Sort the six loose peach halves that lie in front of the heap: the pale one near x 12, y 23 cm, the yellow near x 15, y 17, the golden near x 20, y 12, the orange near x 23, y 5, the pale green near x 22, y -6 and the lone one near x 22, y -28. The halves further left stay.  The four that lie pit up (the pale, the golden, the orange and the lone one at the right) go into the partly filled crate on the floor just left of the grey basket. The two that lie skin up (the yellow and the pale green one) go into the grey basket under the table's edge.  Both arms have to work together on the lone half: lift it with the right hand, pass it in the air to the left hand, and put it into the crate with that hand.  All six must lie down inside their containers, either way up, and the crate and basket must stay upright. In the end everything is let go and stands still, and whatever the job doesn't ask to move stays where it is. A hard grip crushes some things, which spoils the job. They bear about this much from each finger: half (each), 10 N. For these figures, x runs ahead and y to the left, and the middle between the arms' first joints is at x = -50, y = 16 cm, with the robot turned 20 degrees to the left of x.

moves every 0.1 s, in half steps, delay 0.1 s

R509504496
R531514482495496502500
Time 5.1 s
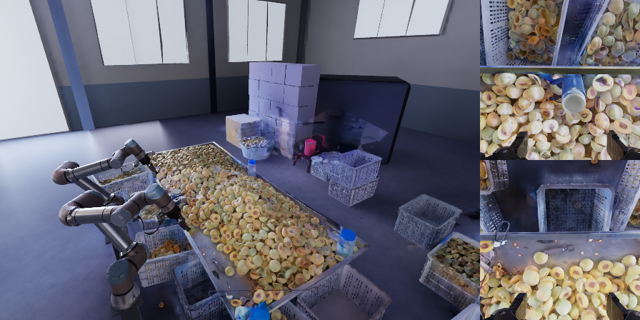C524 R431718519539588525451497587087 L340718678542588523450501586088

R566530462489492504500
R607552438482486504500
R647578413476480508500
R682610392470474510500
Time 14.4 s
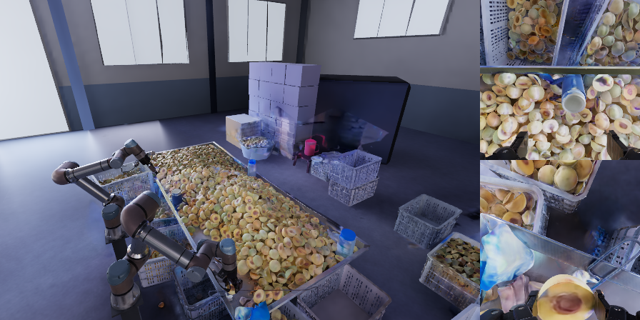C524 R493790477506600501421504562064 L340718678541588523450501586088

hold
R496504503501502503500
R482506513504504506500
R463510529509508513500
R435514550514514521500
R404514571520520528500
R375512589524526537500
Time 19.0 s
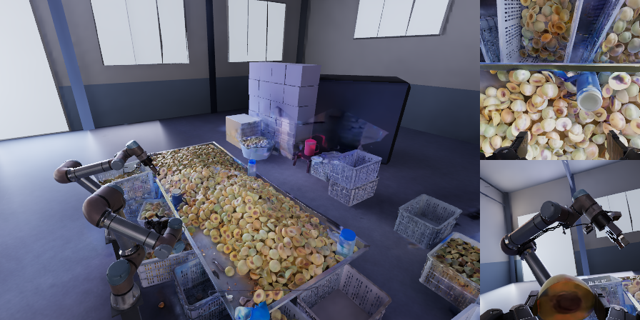C524 R364730558430488570569515571064 L351720668548587513454513588088

L643534283448524478500
L634534234437530482500
L603528277449524486500
L590528227438530489500
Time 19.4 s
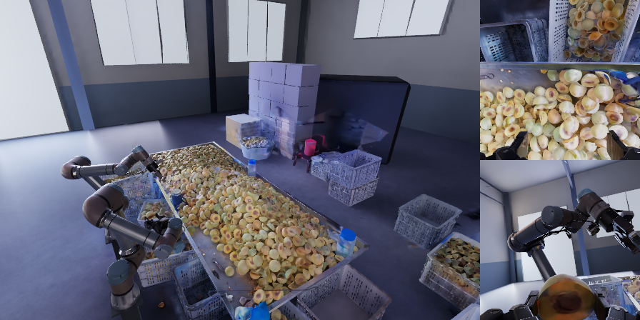C524 R364730558430488570569515571064 L369724641556582488465536586088

L558520296453524495500
L541522250443530498500
L516522215436538503500
L504518265448532505500
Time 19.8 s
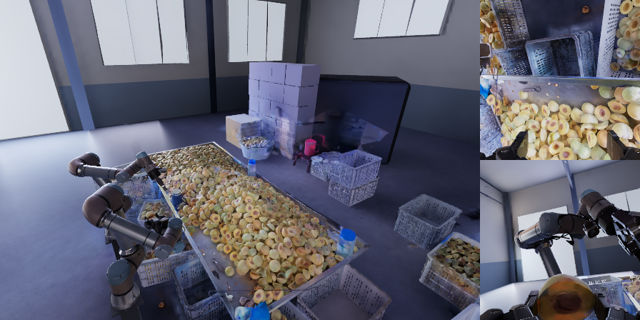C524 R364731558430488570569515571064 L376726612556575464476556579088

L477516242444536510500
L450514247445538515500
L431512250445540520500
L423510278452538521500
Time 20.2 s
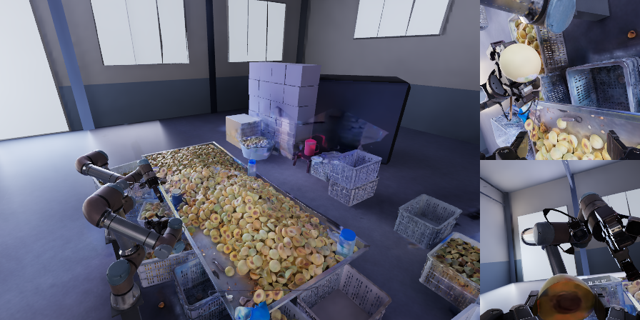C524 R364731558430488570569515571064 L373728581545565439485573567088

L430508331464532518500
L448506389478522513500
L467504436487512509500
L480502468493506505500
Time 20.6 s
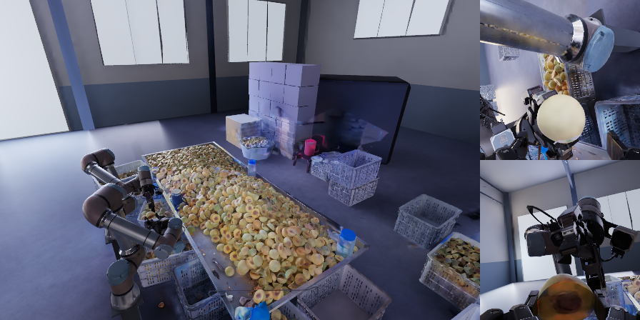C524 R364731558430488570569515571064 L366729562533558426487581557088

L490502484
L495502493
L497502496
hold
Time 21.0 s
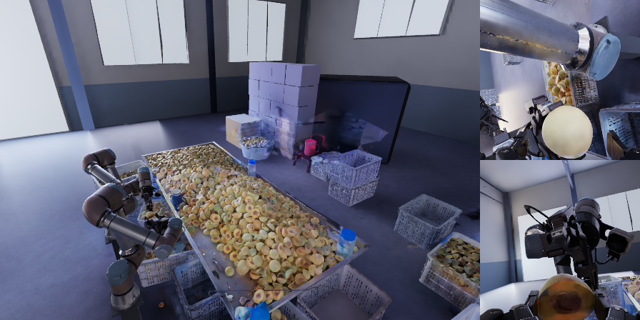C524 R364731558430488570569515571064 L365729560531557424487582556088

hold
hold
hold
L504504497501500498484
L505508494501500498484
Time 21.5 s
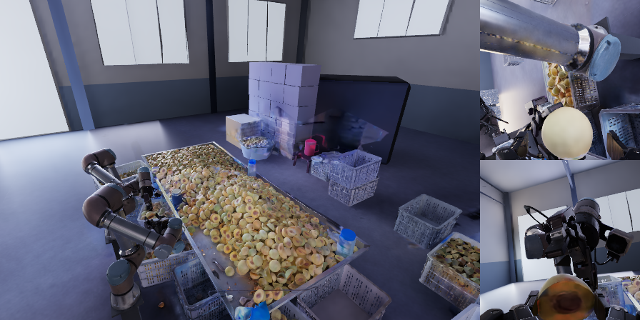C524 R364731558430488570569515571064 L365729560531557424486582556088

L507510490501500498484
L507510490
L507510490
L507510490
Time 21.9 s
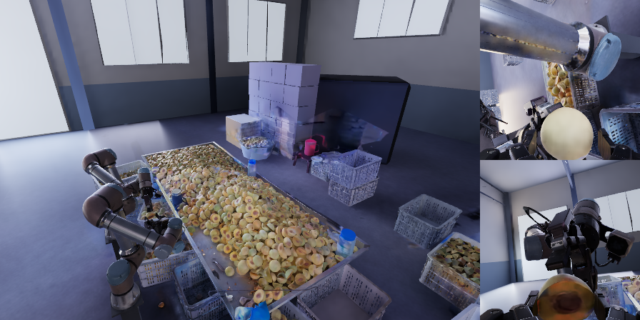C524 R364731558430488570569515571064 L365730558531557424487582556072

L507510490
L507510490
L507508490
L504508491
